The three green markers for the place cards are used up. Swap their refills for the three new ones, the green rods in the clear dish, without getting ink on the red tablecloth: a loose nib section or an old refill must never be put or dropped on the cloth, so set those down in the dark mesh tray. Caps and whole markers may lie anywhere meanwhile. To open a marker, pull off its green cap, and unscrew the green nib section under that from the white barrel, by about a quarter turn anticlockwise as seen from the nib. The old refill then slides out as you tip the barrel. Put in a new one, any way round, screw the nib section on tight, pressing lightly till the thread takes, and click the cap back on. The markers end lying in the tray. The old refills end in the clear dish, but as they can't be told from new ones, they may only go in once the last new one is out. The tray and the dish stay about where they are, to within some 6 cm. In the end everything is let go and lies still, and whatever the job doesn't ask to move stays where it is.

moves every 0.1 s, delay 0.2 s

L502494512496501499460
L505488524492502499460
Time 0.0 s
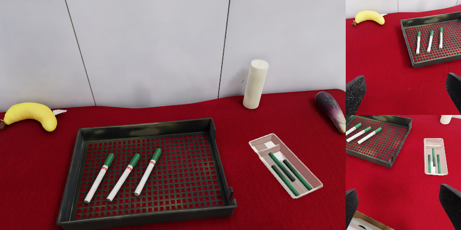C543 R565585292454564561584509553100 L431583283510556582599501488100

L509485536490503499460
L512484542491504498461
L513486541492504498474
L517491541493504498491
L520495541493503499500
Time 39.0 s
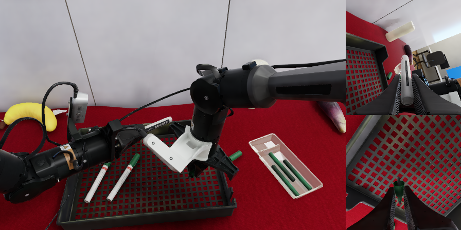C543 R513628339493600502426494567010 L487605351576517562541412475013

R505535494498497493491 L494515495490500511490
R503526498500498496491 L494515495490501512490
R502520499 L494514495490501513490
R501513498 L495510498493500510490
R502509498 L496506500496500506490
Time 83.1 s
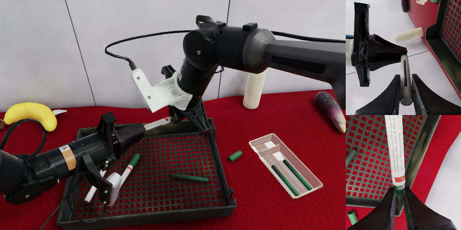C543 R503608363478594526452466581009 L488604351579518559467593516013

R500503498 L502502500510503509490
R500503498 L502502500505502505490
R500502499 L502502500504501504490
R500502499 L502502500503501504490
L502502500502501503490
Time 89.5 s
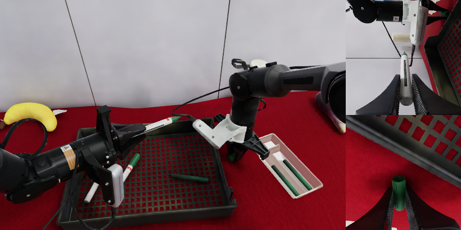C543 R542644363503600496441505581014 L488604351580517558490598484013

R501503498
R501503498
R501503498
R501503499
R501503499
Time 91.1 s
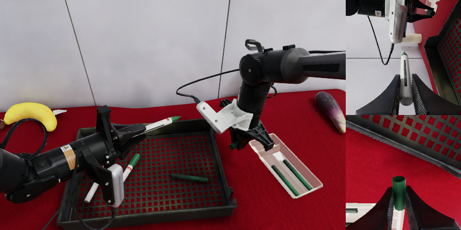C543 R541631364496600501451497587014 L488604351580517558490598484013

R439454510509513521490
R438453512509512521490
R452461510507508515490
R466470506505505510490
R478477503504502506490
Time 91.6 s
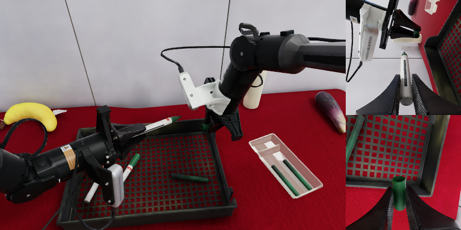C543 R522619367476596514471480594014 L488604351580517558490598484013

R482481502503501504490
R482481502503500504490
R482482502503500504490
R484485500502500503490
R487487500502500502490
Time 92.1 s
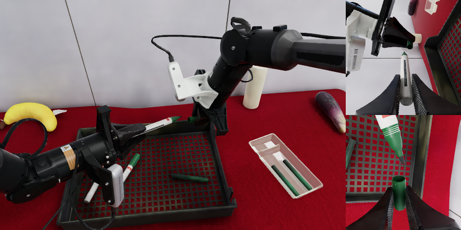C543 R515615367471594517476476594014 L488604351580517558490598484013

R490488500
R492489500
R494489501
R494489501
R494489501
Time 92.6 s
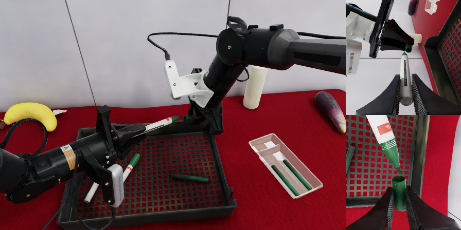C543 R513614367471594517477475594014 L488604351580517558490598484013

R495491500
R497494500
R499496500
R500496500
R500497500
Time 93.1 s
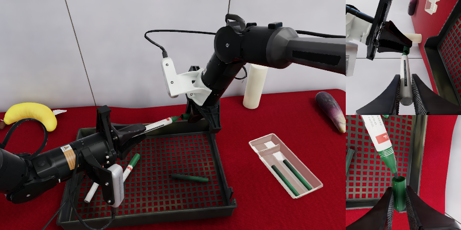C543 R512612367470594518476474594014 L488604351580517558490598484013

R500497501
R500498501
hold
hold
hold
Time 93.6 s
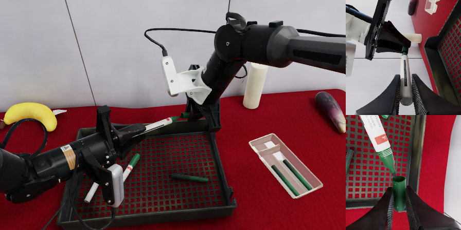C543 R512612367470593519476474593014 L488604351580517558490598484013

R499499498499502501490
R498499496499504502490
R496498495499503502490
R494500495
R492501496
R491502495
R493504494
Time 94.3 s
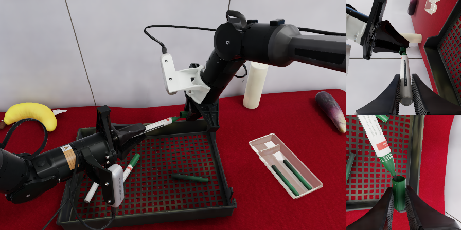C543 R510610366469593519479474594014 L488604351580517558490598484013

R494506493
R495506493
R496505494
R495504495
R494503494
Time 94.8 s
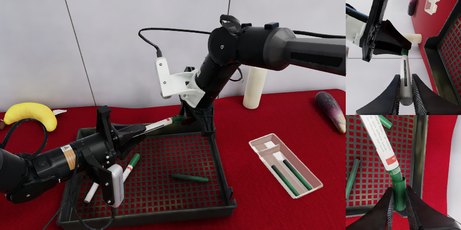C543 R508611364469593519479474594014 L488604351580518558490598484013

R494502496502493498490
R494501497504486496490
R493500498507480494490
R492499499508477494490
R490500497506481495490
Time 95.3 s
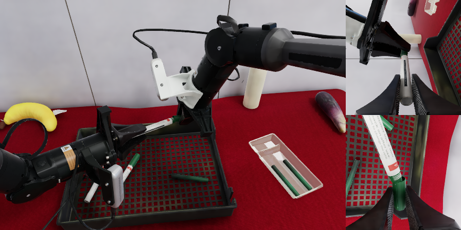C543 R507610364469593520472471592014 L488604351580517557490598484013

R488500495504485496490
R487500494502489497490
R488500494501492499490
R488501493500495500490
R488501493500497501490
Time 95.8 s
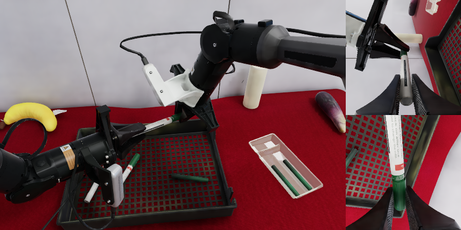C543 R506609365471594521452467581014 L488604351580517558491598484013

R489501493500497501490
R488501493499497502490
R488501493499498502490
R489501493
R491500494
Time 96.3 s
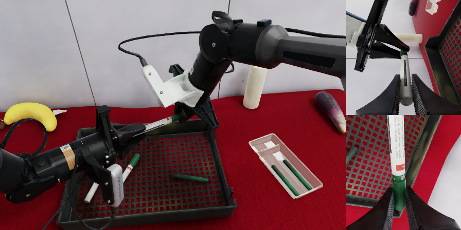C543 R506609364472594521450467580014 L488604351580517558491598484013

R495500497
R495500497
R500501500
R504501503
R504501503
R503501503
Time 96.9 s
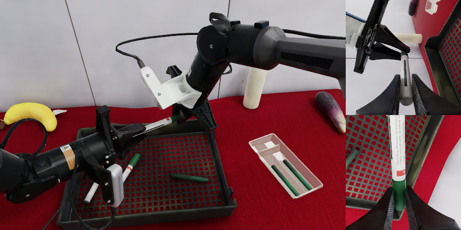C543 R505609364471594520449467579014 L488604351580517558490598484013

R503501502 L500500500500500500523
R503501502 L500500500500500500523
R504501503 L500500500500500500516
R510502508
R512502509 L499498501
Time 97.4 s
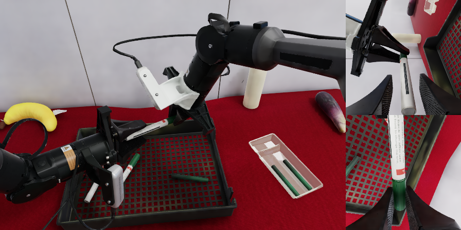C543 R502609362468593518449467579014 L488605351580518558490598484033

R510502508 L499498501
R508502506
R505502503 L488497491
R502502501 L477495483
R501501500 L474497479495497500492
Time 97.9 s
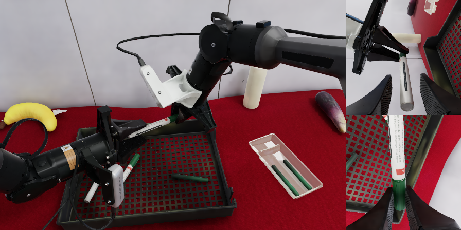C543 R504609364469593519450467580014 L488604351580518558490598484034

L477498479490494501492
R504512503497505497490 L486503484484491501500
R507523508494511494490 L490508490480488501500
R511534512493517492490 L492511493479486500500
R513539513492520491490 L492512494479485499500
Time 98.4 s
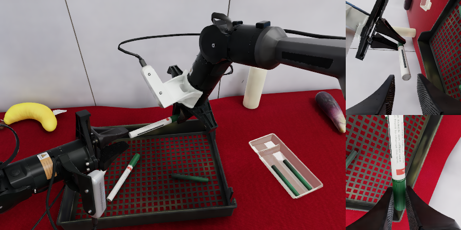C543 R505611365471594519451468581014 L479604346575525562491596473027

R514540514493521491490 L492512494479485499500
R514539514494521491490 L492511494479485498500
R514538515495522490490 L493511494479484497500
R514538515496522490490 L493510495480484497500
R512538512497518492490 L493509496481483496500
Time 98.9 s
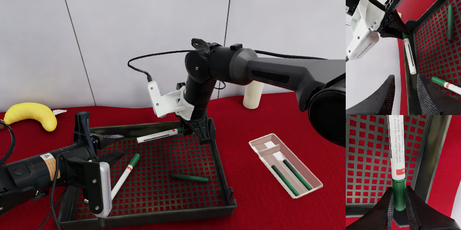C543 R510627370488598517471481594014 L476608344562543566499584446027

R510538508499513495490 L493507497482483496500
R506530504499507497490 L494506497483483495500
R502522503500504499490 L494505498483482495500
R501512501 L494505497483482495500
R500505501 L494505497483482495500
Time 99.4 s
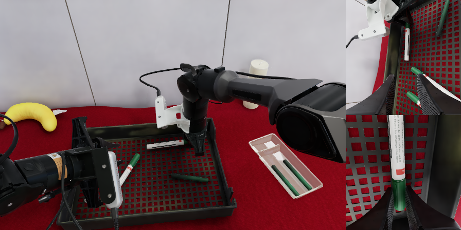C543 R514642373501599515488486598014 L474613343548558565517567428027

R500503500500501500514 L494505497484482494500
R501503499500501500508 L494504497484482494500
R501502499 L495504497484482494500
R501502497 L495504496484482495500
R501489497500499499511 L495505496484482495500
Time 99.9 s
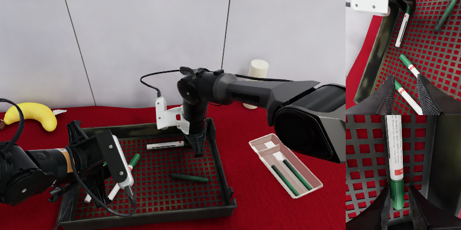C543 R514643374500599516489484598021 L471617342535571561543546422027

R501475497501498500511 L495506495484481495500
R499471496506492502506 L495508495484481495500
R496470496512487504500 L495509495483481495500
R493474497516484506500 L495510495483482496500
R490477498518483507500 L495509494483481496500
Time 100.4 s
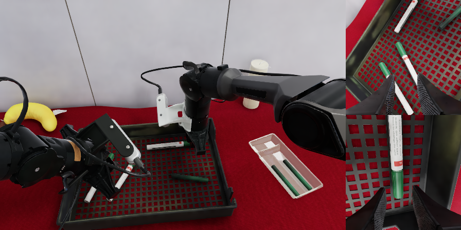C543 R515639373499598518486482597032 L469618341526580554563528428027

R489478498518482508500 L495509494484481496500
R489477499519482508500 L495509494484481497500
R488477499519483509500 L496511495484481497500
R489476499519484509500 L495512495484481497500
R489477499518485509500 L495525495487485498500
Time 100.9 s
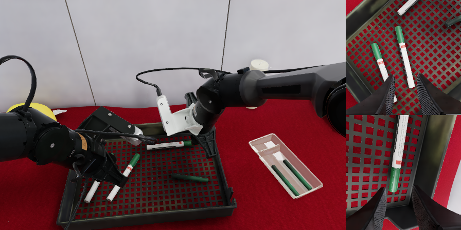C543 R513632371483591537468460586032 L467621339519589542582510443027

R491477500518486509500 L495536496491489499500
R493480501514489507500 L496535497494493499500
R493479501515489508500 L497534498497496499500
R494478500516489509500 L497534499
R495481501513492508500 L498525499
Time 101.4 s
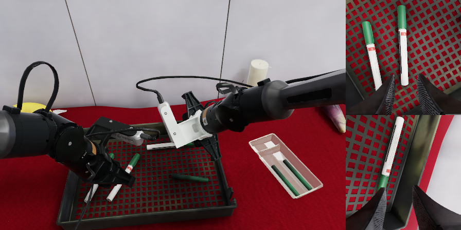C543 R510627370466580550458440568032 L467632338515594532590500457027

R494480500514491508500 L497514498
R493477500515490509500 L497506499
R493475498518489511500 L497503499
R492474498519488512500 L496503498
R494479499514492509500 L496503498
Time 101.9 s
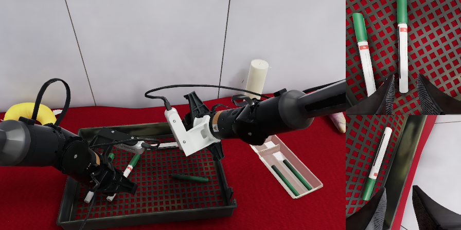C543 R508621369449564557458423548032 L467639338516593532591499459027

R495479500513493509500 L497503498
R495481499512493508500 L498502499
R495481499513493508500
R496485499510495506500
R496487499509495506500
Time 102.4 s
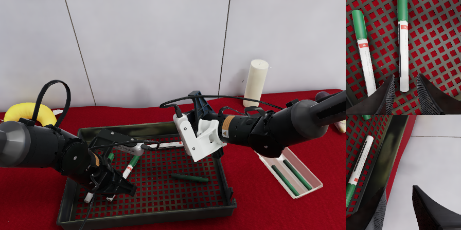C543 R506615368435546561464411529032 L466639337515594532591499459027

R497490498509495506500
R497490498509495507500
R497491498508496505500
R498494499505498503500
R498496500503499502500
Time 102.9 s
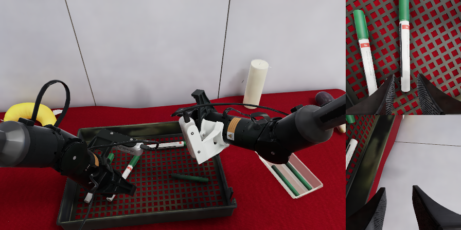C543 R505611367428534561470406516032 L466639337515594532591499459027

hold
hold
hold
hold
L500503499
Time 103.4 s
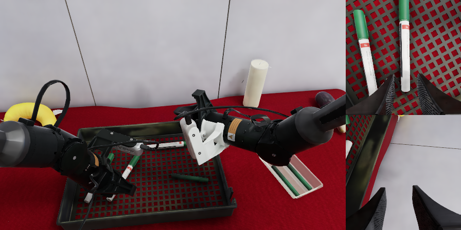C543 R505610367427532561471405514032 L466639337515594532591499459027

L499506499
L499509499
L500509500
L500509500
L500509501
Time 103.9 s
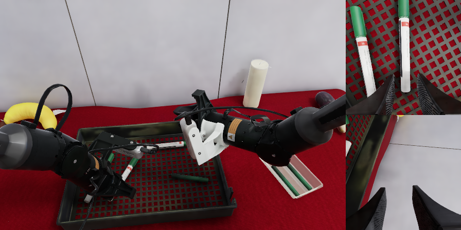C543 R504610367427531561471405514032 L466641337515594531591499459027

L500507501500500500500
L500507500
L500507500
L500507500
L500505501
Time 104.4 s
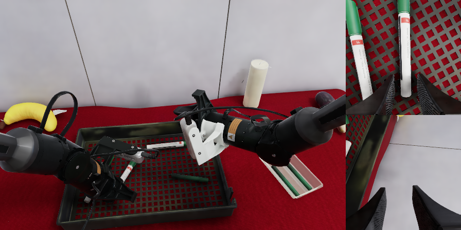C543 R504610367427531561471405514032 L466645337515594531591499458027

L500502501
L500500501501500500474
L499500500500500500474
L500500500500500500489
L500501499500500500489
